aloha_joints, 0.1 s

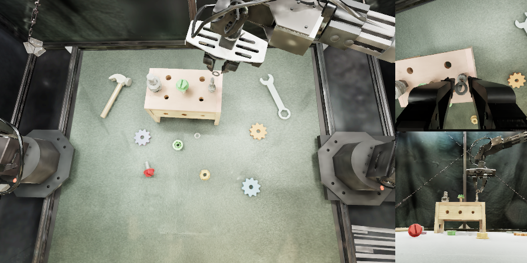R joints -26 11 -8 -6 79 81, 209 -67 208, 13 11 -99, -23 -96 -14, 17. L joints -7 -50 34 3 96 -5, 0 335 260, -1 -20 -98, 100 -1 -1, 49. Camera -58 -45 645, 25 5 -97, 2 -100 -5
[-0.130, -0.868, 0.588, 0.059, 1.675, -0.083, 0.84, -0.452, 0.192, -0.147, -0.097, 1.377, 1.414, 0.29]

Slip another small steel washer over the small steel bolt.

[-0.130, -0.868, 0.588, 0.059, 1.675, -0.083, 0.85, -0.447, 0.204, -0.147, -0.098, 1.366, 1.419, 0.18]
